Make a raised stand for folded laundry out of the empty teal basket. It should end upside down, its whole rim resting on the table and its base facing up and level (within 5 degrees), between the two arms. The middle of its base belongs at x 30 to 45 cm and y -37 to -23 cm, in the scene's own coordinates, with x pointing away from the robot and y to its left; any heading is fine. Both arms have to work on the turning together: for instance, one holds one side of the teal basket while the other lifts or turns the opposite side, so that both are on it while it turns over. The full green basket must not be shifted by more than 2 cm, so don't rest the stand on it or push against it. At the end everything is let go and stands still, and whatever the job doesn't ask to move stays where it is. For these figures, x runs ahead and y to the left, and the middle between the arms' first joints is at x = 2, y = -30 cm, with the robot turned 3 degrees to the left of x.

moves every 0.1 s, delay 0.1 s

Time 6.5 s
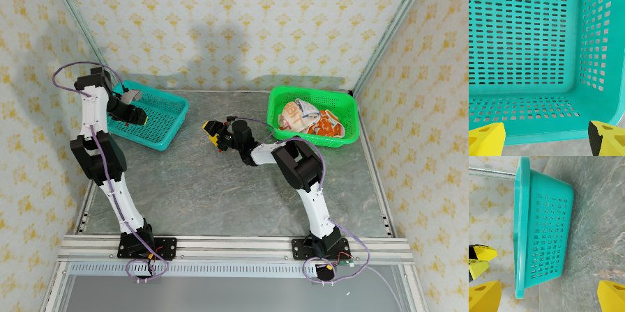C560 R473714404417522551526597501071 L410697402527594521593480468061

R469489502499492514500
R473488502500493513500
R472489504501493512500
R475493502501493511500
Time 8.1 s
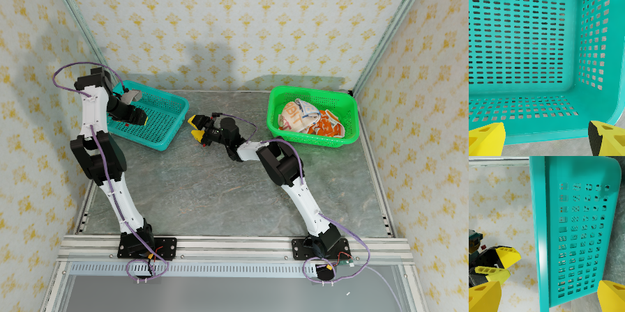C560 R457713410409505541504600497071 L410697402527594521592480468061

R493497496502497503500
R495498497501498502500
R498498498
hold
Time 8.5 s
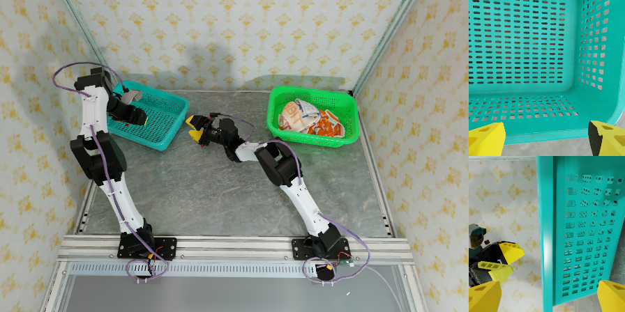C560 R456712409408502539502600499071 L410697402527594521592480468061

hold
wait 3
R495501501
R489502501
R480503503
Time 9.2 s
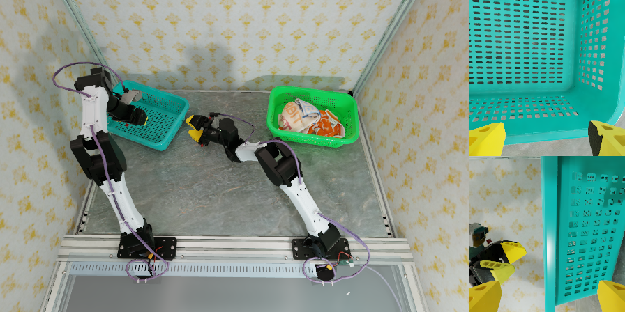C560 R455711409408500539500600500071 L410697402527594521592480468061

R473506504
R473511506497501497500
R476515508496502496500
R484517510495504495500
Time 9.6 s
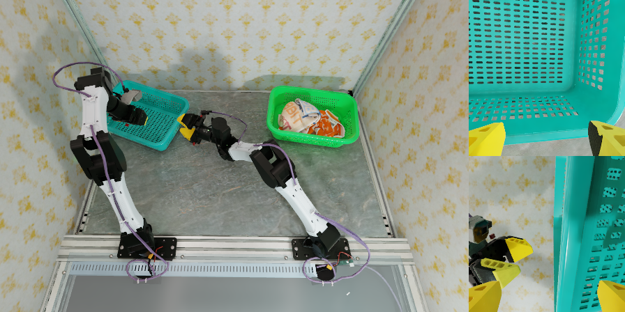C560 R446708408406496535497600504071 L410697402527594521592480468061

R490517512495505495500
R495516511495505495484
R497514510495505495484
R499514508496505496477
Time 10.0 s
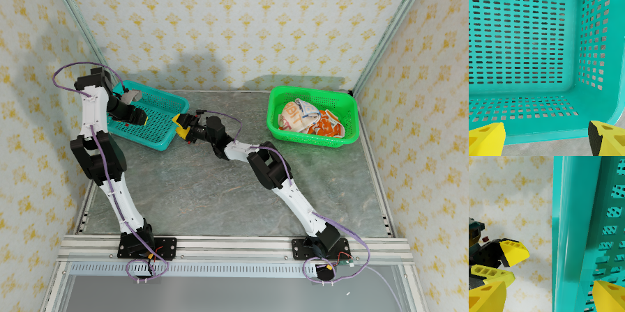C560 R442709410406497535498600503059 L410697402527594521592480468061

R500513507496505496485
R501513507496504496482
R501513506497504496489
R501512506497504497494
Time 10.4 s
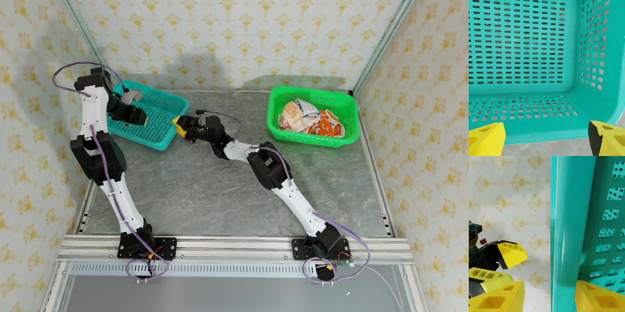C560 R442710410406498535499600502034 L410697402527594521592480468061

R501511505497504497500
R501508504498503498500
R500503502
R500499501500500500470
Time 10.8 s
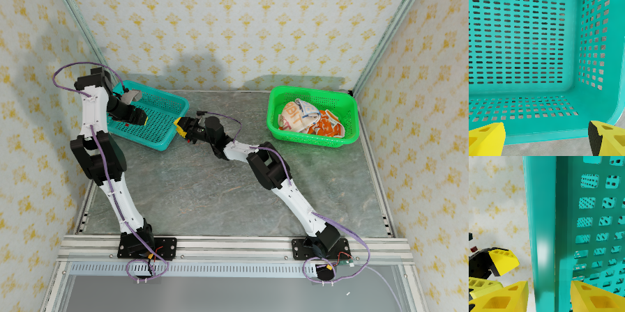C560 R442713412408502538501600499031 L410697402527594521592480468061

R499497500501500500470
R500502499500499499488
R501505499499499499488
R500505499499499499488
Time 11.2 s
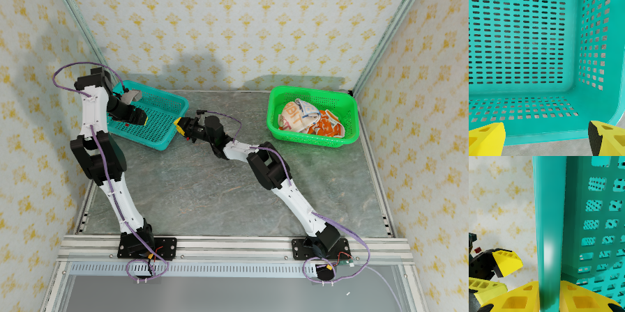C560 R442712412408500539501600500013 L410697402527594521592480468061

R505505496
R510504493
R519503488
R527499484498499497490
R536496481497499495490
R540494478497498495490
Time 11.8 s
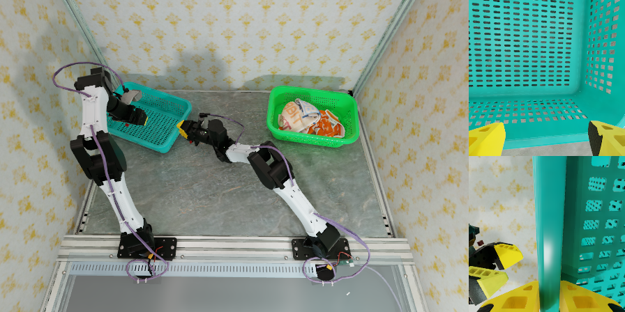C560 R445712409408499539500600501013 L410697402527594521592480468061

R533494483498497496490
R535493484498497497490
R539494482498497498490
R539493480498497498490
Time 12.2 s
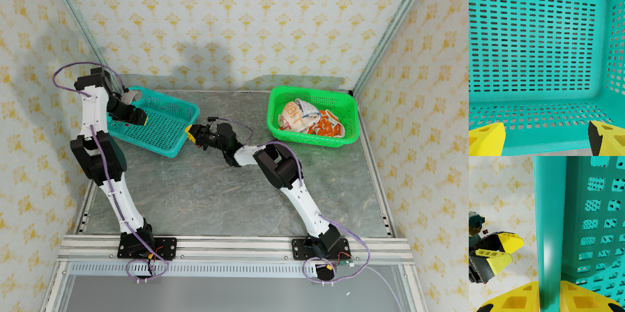C560 R454712403408502539502600500013 L410697402527594521592480468061

R540492479499496498490
R541492477499496499490
R538492477499496499490
R539491476499496500490
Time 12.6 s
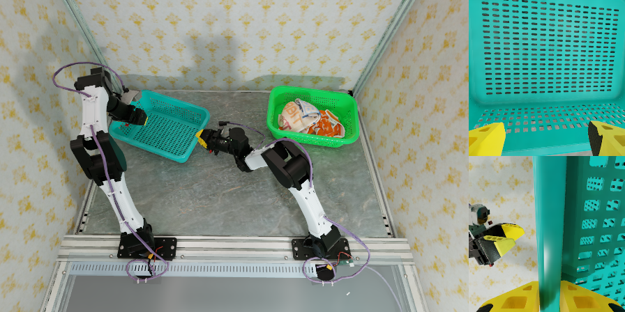C560 R467712396408504539504600499014 L410697402527594521592480468061

R540490475499496500490
R538490476499496500490
R539490476500496501490
R540490475500496501490
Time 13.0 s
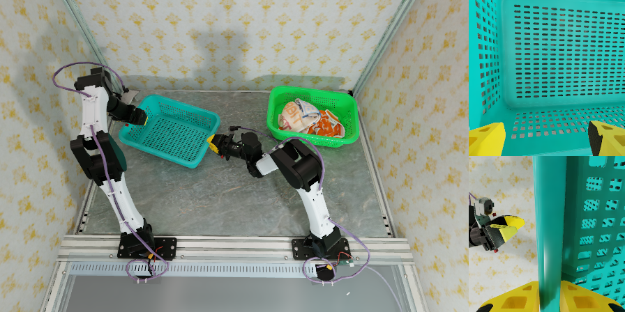C560 R478712390408505538505600498014 L410697402527594521592480468061

R537489475500496501490
R536489476500495501490
R532489477500495501490
R530488478500495502490
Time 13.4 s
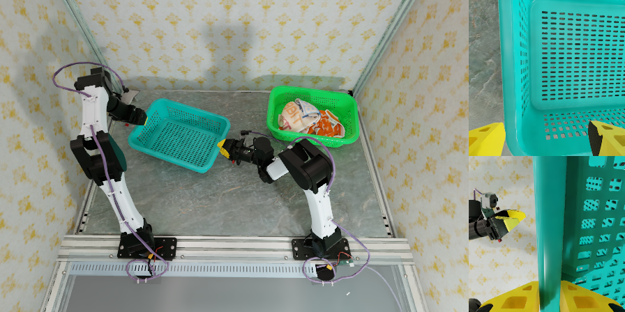C560 R488712385408506538506600498014 L410697402527594521592480468061

R521488481500496502490
R518488483500496502490
R516488484500496502490
R518488484500496502490
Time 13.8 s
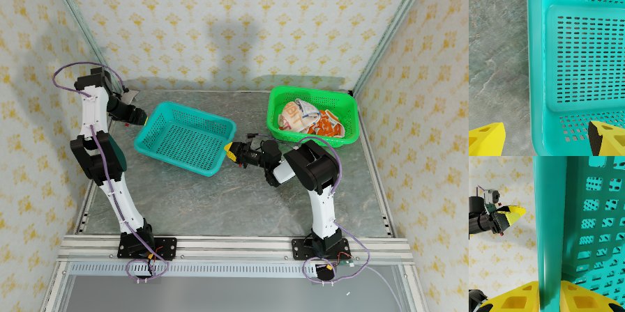C560 R494712381407506537506600499014 L410697402527594521592480468061

R516488485500496502490
R514488486500497502490
R513488487500497502490
R514487487500497502490
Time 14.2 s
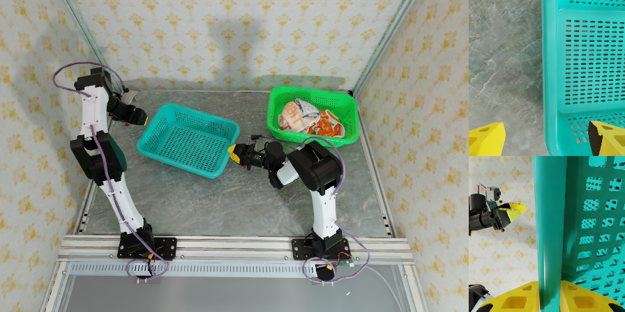C560 R497712380407506536506600499014 L410697402527594521592480468061

R514488487500496502490
R512488488500497502490
R509488490500497502490
R507487490500497502490
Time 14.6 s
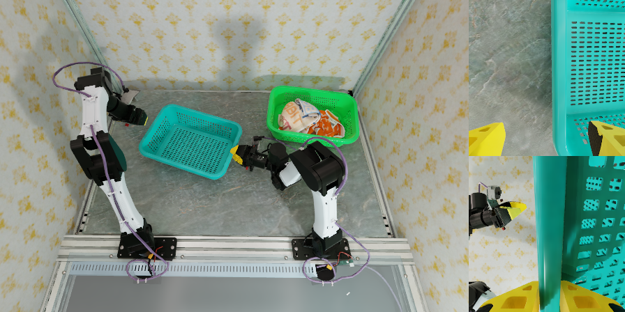C560 R500712378407506536506600498014 L410697402527594521592480468061

R506487491500497502490
R506488491500497502490
R506488491500497502490
R504488493500497502490
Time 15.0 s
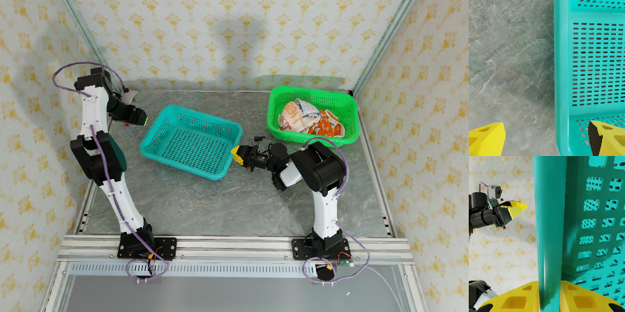C560 R501712377407506536505600498014 L410697402527594521592480468061

R501490495
R499492497
R499494498
R500497499
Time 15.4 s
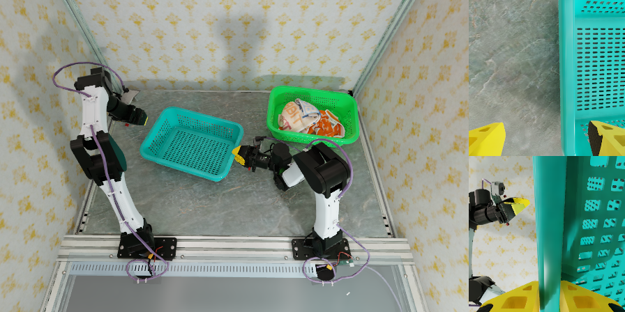C560 R501710376406505534505600497013 L410697402527594521592480468061

R500497500
R500498500
R500498500
R500498500
R500498500
R500498500
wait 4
L505502505
L509503511
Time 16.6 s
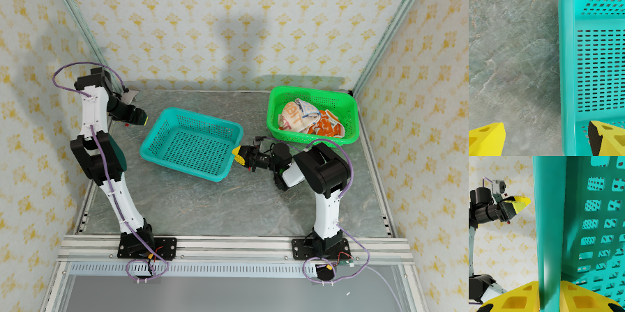C560 R501710376406505533504600498013 L410697402527594521592480468061

L515506519
L523509524
L527514526499499500500
L527517526
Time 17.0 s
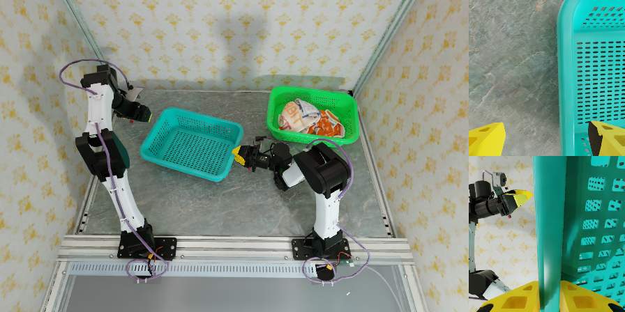C560 R501709376406504533504600498013 L413698407527594521592481467061

L523522525
L520524526
L516525522
L513524520503498501500
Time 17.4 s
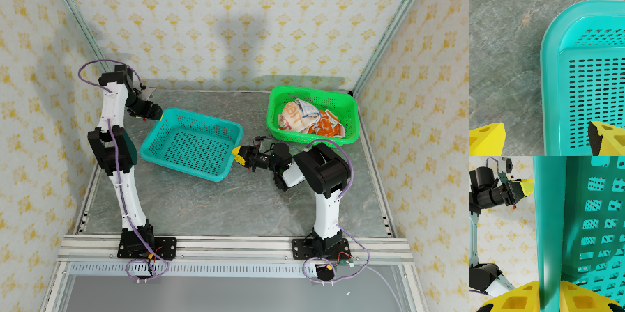C560 R501709376406504533504600498013 L422706414528594518592479468061

L511523517503498500500
L509528513
L508526509
L507524507
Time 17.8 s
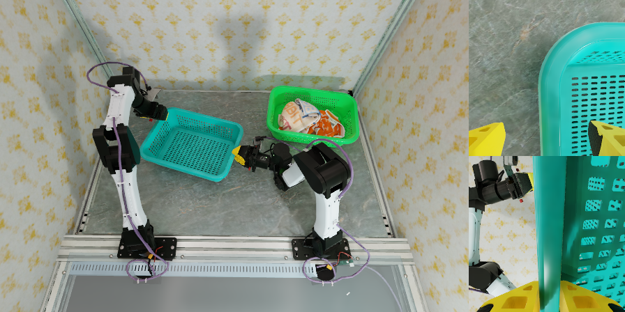C560 R501709376406504533504600498013 L425712418527594521593480469061

L506518505500500501495
L505515504500500501495
L505513502499500501493
L504512500499500500493
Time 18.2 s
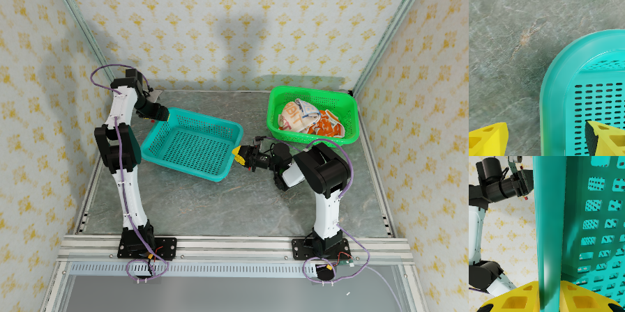C560 R501709376406504533504600498013 L425714420527594522593480469056

L504512499498501500493
L504512499498501500493
L504511499498501500493
L504509499499500500494
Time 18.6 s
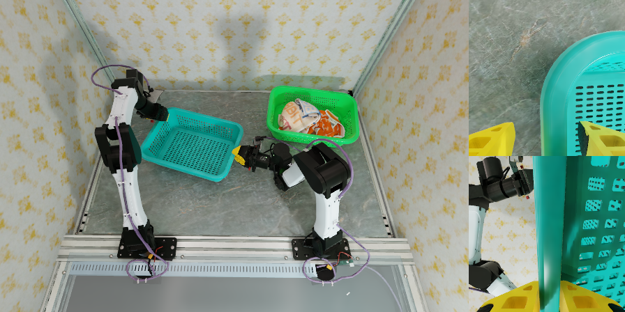C560 R501709376406504533504600498013 L426716420527594522593480469045

L503507499
L501503500
L499497501
L499496501
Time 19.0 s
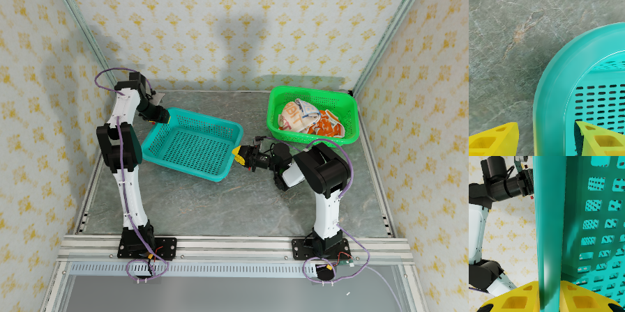C560 R501709376406504533504600498013 L427719420527594520593480469040

L499496500
L499496500500500500495
L499497499500500500495
L499497499500500500493
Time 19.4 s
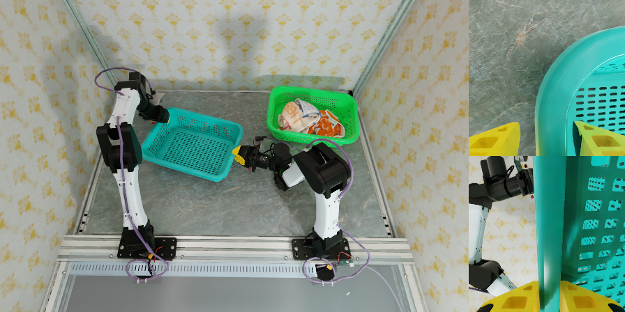C560 R501709376406504533504600498013 L427719420527594521593480469038

L499497499500500500495
L499497499
L500497499
L500497499
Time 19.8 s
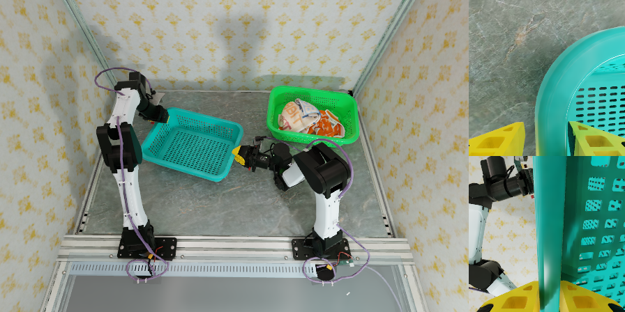C560 R501709376406504533504600498013 L427719420527594521593480469031

L500497499
L499497500500500500495
L499497500500500500495
L500497501501500500493
L500497501500500500493
L500498500500500500493
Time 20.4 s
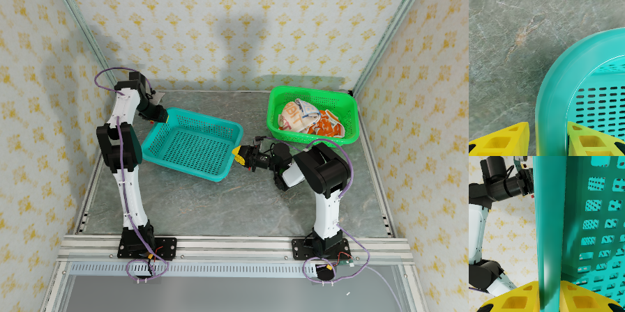C560 R501709376406504533504600498013 L427718420527594521593480469023

L499498501500500500493
L499500501500500500493
L499500501501500501493
L499501501501500501495
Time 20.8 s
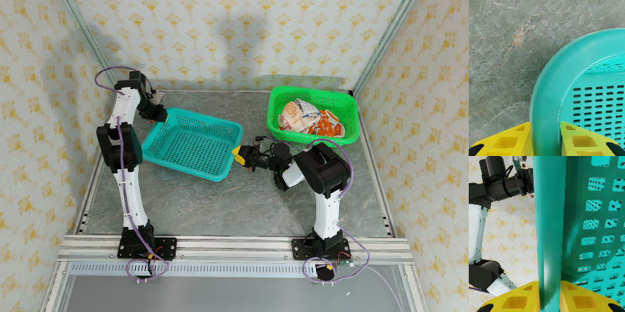C560 R501709376406504533504600498013 L427717420527594521593480469017

L499501501500500500495
R500497499502500499490 L499496499502500500506
R501493498505500498490 L501490499505500499500
R502486496509500496490 L502480497510500497500
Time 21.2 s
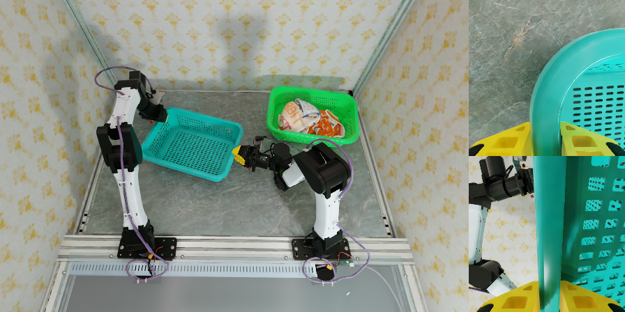C560 R501709376406504533504600498013 L427718420528594521593480469017

R503479495514500495490 L503469497515500496500
R504472494521500494490 L504455498520500495500
R505468495526500493490 L506445500524501495500
R505467495529500492490 L507443499524501495500
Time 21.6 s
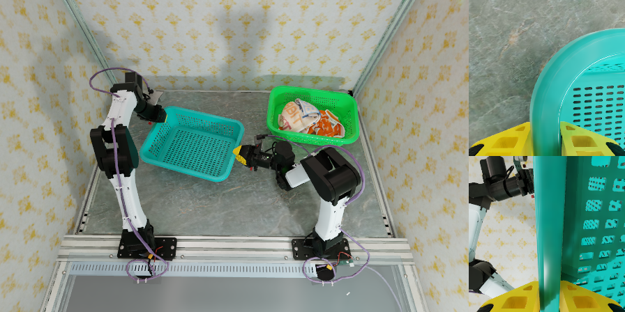C560 R502703373405505532508599508013 L428711417531590529592478468017

R505468494530500490490 L507445498524502494500
R506480493527501488490 L509447497523503493506
R506491493524501486490 L508450497522503492500
R506499494522502484490 L508450495522503492506
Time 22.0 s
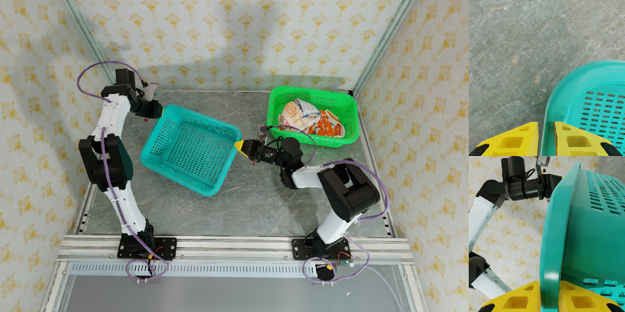C560 R504688371405497532509593536012 L429698415533584544592482464011

R506501494521502484490 L508449494523503491500
R500500500500500500490 L500500500500500500506
R500500500500500500490 L500500500500500500500
R499502502 L500507502498500500506
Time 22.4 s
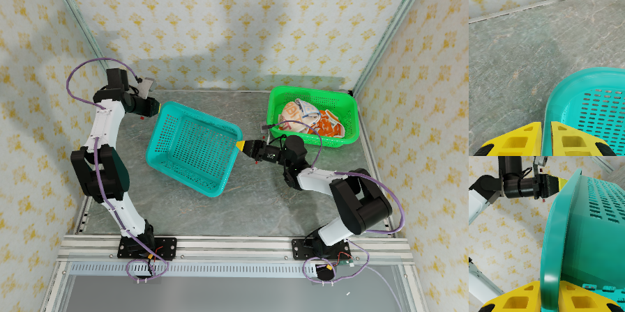C560 R505682368405498532517582554012 L430687412536575555591484461007

R499503501 L500506497
R499503501 L501505497499500499506
R500503501 L502505497
R500503502 L502505497499501499506
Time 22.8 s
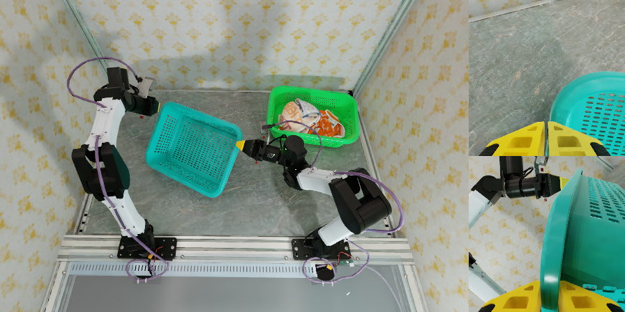C560 R505682368405497532515584552012 L429688413535576554591485462001

R500503501 L502505497
R500503501 L502505497
R499502501 L502503498
R500503501
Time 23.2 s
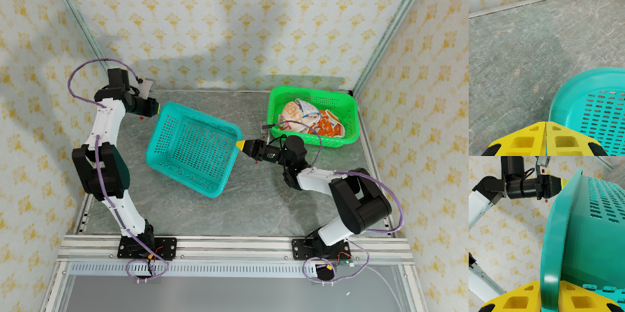C560 R505682368405497532515584552012 L429689413535577553591484462000

R499502501 L501498500
R500502501 L502498500
R500505502499501500490 L502498500501500500530
R501507503497502501490 L501497501501500500530
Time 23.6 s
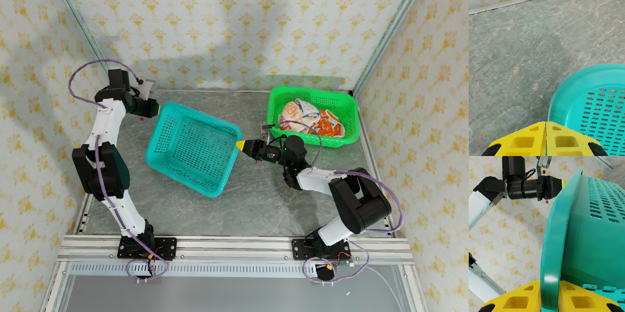C560 R505682368405497532515584552012 L430690412536577553591484462006

R503512506494503502490 L501496501501500500540
R504516508490505503490 L500496501502500500531
R506523512485506504490 L500496501501501500519
R507529514481508504490 L500496502500501500500
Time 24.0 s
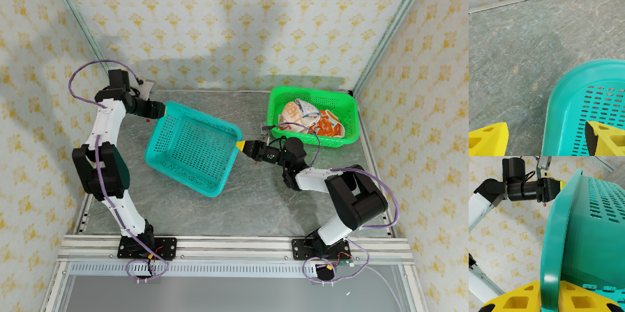C560 R505683369406495533514585551012 L430690412536577552591483463058

R508536516477508505490 L501497502498502501500
R509543516474508504490 L501497503496504501500
R509549517472507504490 L500500503494505502500
R508554516470507503490 L499511502490506502500
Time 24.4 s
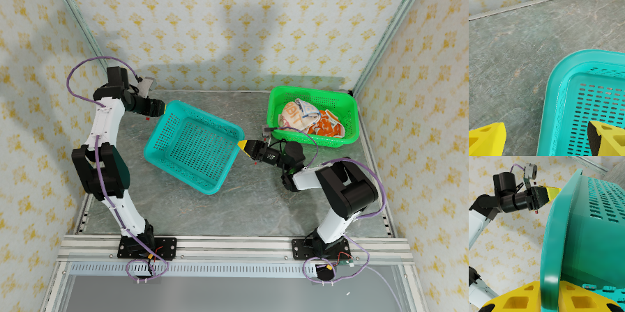C560 R507688373408492539509591540012 L429686413535577554591485461060

R507559514469506501490 L501522499486506502500
R506561512469504500490 L501525497485506503500
R505560510470503499490 L501524496485506503500
R504558509472502499490 L500523495486506503500
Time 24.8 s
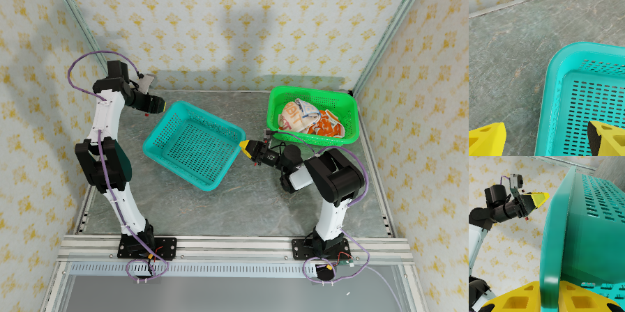C560 R508695376410492543503596526012 L429687415536580548590484459060

R503550506475502498490 L500525495486506504500
R502545505478501497490 L500528494485506504500
R501537503482500496540 L501530494485506504500
R500534502484500495540 L501531494485507505500
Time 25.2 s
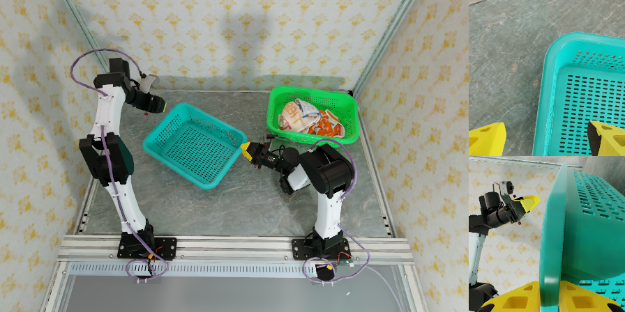C560 R509703378411494546500599512012 L429689416537583541588483455060

R504528498486500495540 L501532493485507505500
R509518493489501496518 L501533493485507506500
R512515481490502495512 L500533492485506505500
R514511471490503494500 L500533492485506505500
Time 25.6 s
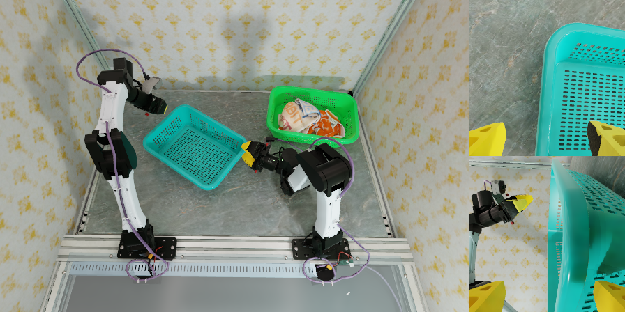C560 R511710377411501546503600504066 L429695417537587532586481452060

R507502464493503494500 L500529491487505505500
R501499466495504495500 L501525490488504504500
R495503469495504495500 L501522490489503504500
R495509476493504494500 L501519492491503503500
